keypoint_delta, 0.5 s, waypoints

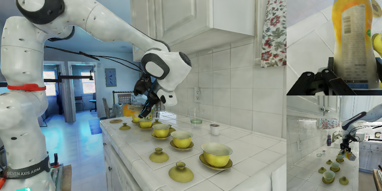R -12 146 699, -49 66 57, 29 -49 82, 63. Camera 280, 0 9 100, 100 5 0

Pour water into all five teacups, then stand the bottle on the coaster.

R505502499510479534487518469
